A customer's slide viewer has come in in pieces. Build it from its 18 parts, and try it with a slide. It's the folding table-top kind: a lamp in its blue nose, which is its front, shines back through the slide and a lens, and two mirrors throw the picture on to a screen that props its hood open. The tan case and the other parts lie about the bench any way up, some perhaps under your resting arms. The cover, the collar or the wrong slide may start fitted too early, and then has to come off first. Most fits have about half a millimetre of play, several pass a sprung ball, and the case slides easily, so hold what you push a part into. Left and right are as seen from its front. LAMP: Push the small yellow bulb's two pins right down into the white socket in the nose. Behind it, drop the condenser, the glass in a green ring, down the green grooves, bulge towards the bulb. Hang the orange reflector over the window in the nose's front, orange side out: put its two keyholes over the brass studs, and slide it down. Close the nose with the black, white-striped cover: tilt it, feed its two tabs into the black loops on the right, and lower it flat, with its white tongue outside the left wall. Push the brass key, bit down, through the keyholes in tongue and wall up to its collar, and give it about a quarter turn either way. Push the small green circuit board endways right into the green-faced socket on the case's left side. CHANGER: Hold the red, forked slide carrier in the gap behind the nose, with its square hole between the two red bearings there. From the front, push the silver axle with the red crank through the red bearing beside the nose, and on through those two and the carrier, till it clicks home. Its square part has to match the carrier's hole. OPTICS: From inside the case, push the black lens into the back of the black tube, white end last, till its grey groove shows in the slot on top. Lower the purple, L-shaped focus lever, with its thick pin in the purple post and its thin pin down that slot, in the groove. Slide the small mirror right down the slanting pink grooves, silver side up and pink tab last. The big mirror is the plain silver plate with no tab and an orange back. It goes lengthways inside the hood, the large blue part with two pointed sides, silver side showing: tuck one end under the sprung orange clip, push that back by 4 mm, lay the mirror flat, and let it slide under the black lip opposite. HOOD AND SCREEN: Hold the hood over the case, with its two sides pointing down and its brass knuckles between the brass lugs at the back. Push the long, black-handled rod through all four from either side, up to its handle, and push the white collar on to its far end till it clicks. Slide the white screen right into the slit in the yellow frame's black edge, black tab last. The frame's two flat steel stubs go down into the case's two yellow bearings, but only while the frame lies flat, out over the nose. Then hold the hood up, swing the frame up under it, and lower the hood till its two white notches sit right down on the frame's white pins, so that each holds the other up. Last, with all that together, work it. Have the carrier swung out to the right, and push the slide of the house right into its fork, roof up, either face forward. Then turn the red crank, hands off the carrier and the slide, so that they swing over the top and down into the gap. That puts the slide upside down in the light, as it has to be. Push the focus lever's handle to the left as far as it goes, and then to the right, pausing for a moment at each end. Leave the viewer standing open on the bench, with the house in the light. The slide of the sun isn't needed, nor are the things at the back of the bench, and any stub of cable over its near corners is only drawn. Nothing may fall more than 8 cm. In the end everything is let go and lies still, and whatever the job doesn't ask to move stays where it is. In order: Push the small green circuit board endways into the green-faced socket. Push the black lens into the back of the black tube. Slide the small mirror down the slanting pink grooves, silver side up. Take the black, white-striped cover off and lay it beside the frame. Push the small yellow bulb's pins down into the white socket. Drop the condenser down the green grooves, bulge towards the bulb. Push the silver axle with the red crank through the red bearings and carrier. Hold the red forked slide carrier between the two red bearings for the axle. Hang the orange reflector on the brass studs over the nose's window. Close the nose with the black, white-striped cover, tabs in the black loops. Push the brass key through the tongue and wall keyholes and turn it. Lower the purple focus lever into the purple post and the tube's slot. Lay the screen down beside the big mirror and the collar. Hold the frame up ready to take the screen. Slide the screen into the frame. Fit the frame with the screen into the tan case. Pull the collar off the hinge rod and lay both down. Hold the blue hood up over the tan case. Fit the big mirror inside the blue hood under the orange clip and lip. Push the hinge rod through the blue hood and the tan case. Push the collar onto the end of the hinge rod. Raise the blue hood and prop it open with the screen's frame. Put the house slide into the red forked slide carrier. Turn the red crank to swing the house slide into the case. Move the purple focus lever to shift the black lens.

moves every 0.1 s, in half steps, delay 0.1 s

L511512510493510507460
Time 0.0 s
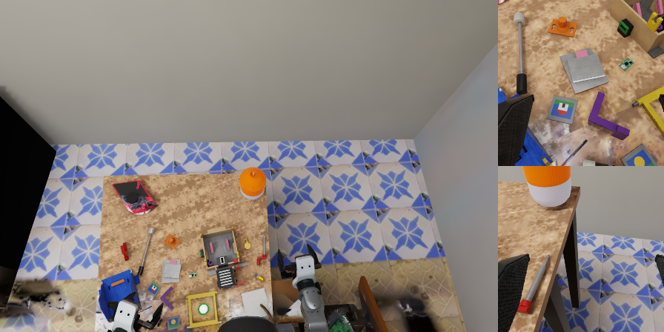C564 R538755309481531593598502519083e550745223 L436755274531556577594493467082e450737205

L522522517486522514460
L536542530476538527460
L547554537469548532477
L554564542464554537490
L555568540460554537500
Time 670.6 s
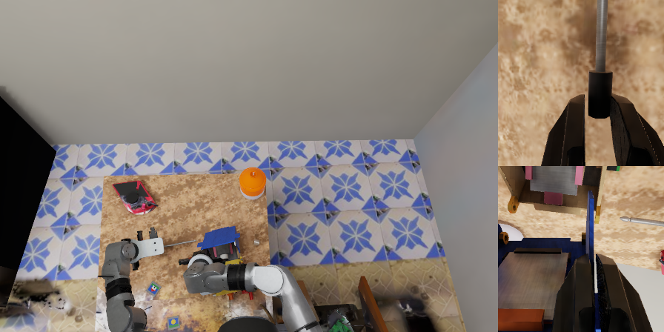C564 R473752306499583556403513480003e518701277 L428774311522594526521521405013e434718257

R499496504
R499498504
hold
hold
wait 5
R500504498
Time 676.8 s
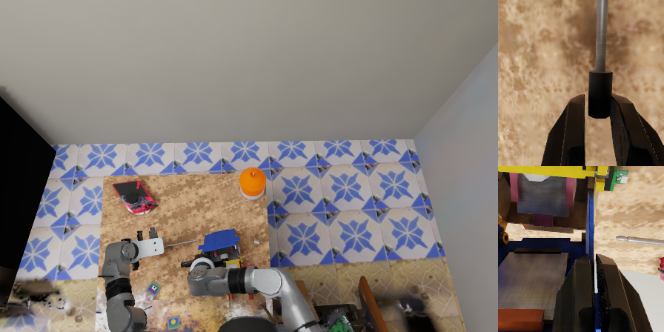C564 R473760306495583556402507480003e519707277 L428774311522594526521521405013e434718257

R505504495506498513498
R501506494515498508498
R499508494519498505498
R497510492521500505498
R497508492521500505498
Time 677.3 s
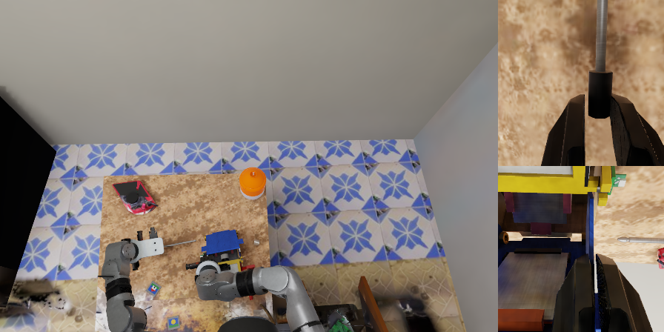C564 R475762305488578562402501480003e523709278 L428774311522594526521521405013e434718257

R499510492521498505498
R499508492512498504498
R499504496506498503498
R499500496
R497500495
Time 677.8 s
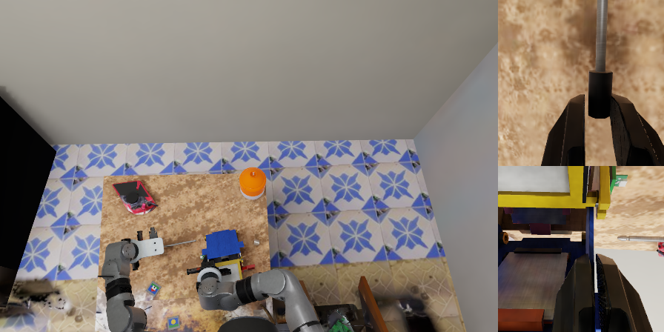C564 R475763305486571569402500480003e522713277 L428774311522594526521521405013e434718257

R496500497
R496500497
hold
R497500495
R496498497
R496496499
R496498499 L508500503500500498490
R496498499 L514500504
R496498499 L519500507
R496498497 L518502505
R496498497 L514504502500500498490
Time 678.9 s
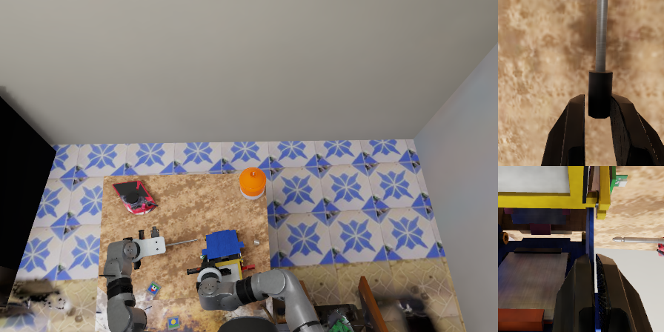C564 R475763305486571569402500480003e522713277 L429774312522594526521522405013e434719257

R496498497 L516504502
R496498499 L518504503501500496490
R496498499 L519502505
R496498499 L516502504
R496498499 L514502504
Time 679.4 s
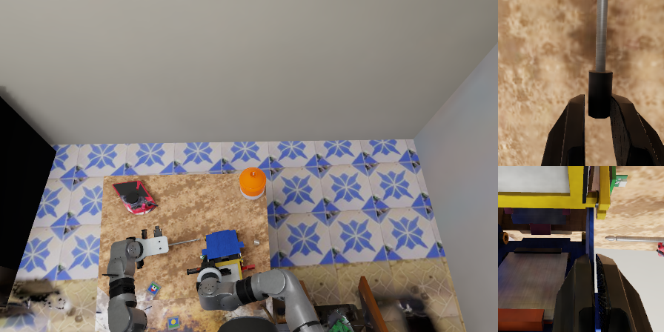C564 R475763305486571569402500480003e522713277 L431774312522594526521522405013e434719256

R496498499 L510502501
L508500501
L506500501
L506502501
L506502501
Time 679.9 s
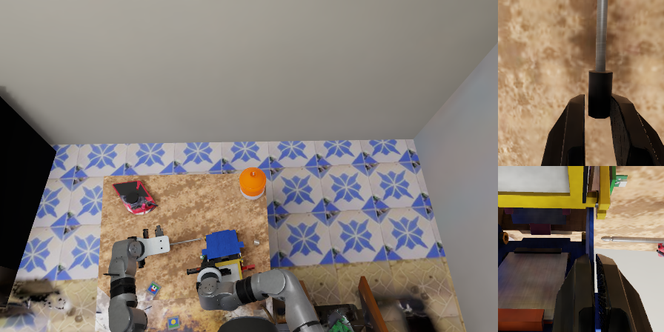C564 R475763305486571569402501480003e522713277 L432774313522594526521522405013e434719256

L504502501
L506500501
L506500501
L506500501
L506500501
L506500501
L506500501
L506500501
L506500501
L506500501
L504500501
hold
